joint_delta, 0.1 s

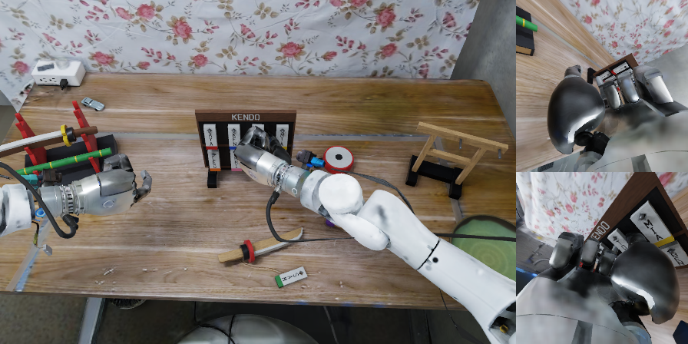R joints -33 -51 -46 -119 -143 17 -5, 608 -33 195, 93 1 -37, 1 -100 1, 24, tips 32 -142 244, 31 -177 244, 29 -143 144, 51 -138 138, 63 -148 117. L joints 75 67 -9 -119 129 -21 39, 511 241 194, 93 -2 -37, -2 -100 0, 39, tips -45 146 230, -45 196 230, -14 157 133, 6 160 130, 24 168 117. Camera 32 -28 877, 57 0 -82, -1 -100 0

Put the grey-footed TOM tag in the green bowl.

R493493502486502501507481 L500500500500500500500499i500500500
